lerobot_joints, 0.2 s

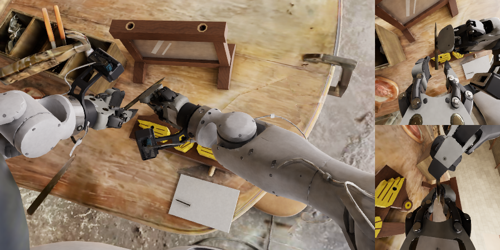R joints -19 -74 -16 -75 -89 15 -11, 431 181 145, 29 95 -14, 42 1 91, 8. L joints 9 -17 4 -130 7 34 -39, 386 208 169, 49 -21 -84, -39 -92 1, 32. Camera 179 -161 851, 26 30 -92, 27 -94 -23
{"right_j1.pos": -18.5, "right_j2.pos": -73.6, "right_j3.pos": -16.3, "right_j4.pos": -74.9, "right_j5.pos": -88.5, "right_j6.pos": 15.0, "right_j7.pos": -11.2, "right_grip.pos": 7, "left_j1.pos": 9.2, "left_j2.pos": -17.3, "left_j3.pos": 4.2, "left_j4.pos": -129.5, "left_j5.pos": 7.1, "left_j6.pos": 33.9, "left_j7.pos": -39.3, "left_grip.pos": 27}

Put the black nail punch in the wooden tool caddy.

{"right_j1.pos": -18.5, "right_j2.pos": -73.6, "right_j3.pos": -16.3, "right_j4.pos": -74.9, "right_j5.pos": -88.5, "right_j6.pos": 15.0, "right_j7.pos": -11.2, "right_grip.pos": 0, "left_j1.pos": 9.3, "left_j2.pos": -17.4, "left_j3.pos": 4.4, "left_j4.pos": -129.2, "left_j5.pos": 7.3, "left_j6.pos": 33.8, "left_j7.pos": -39.2, "left_grip.pos": 27}
